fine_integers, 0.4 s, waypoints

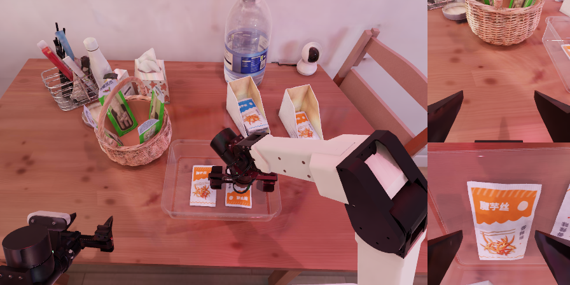R 329 -84 23, 25 -4 -97, 9 100 -2, 86. L 216 271 91, 81 -14 -57, -13 -99 6, 88. Camera -20 0 696, 59 -2 -80, -3 -100 0
32922,-8399,2332,1262,28881,-408,8623,21622,27105,9132,26794,-1369,14025,8780

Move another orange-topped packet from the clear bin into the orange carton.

33021,-8196,1049,1238,28822,-317,8654,21624,27097,9138,26792,-1377,14024,8780
